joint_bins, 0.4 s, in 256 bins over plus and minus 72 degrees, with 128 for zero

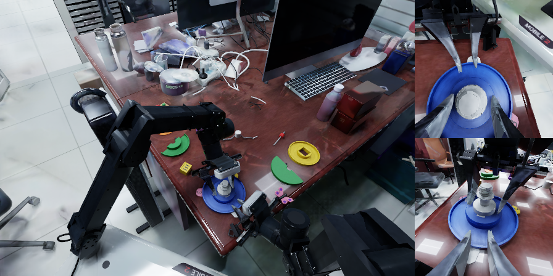R joints 29 105 15 71 -34 -14, 254 -48 20, 41 87 -28, 91 -41 4, 25. L joints -29 130 104 -77 41 111, 290 14 32, -50 -50 -71, -72 69 1, 58. Camera -43 -61 654, 61 24 -75, 36 -93 0

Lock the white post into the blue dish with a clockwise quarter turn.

128 127 129 130 126 127 70 129 128 133 122 128 129 171
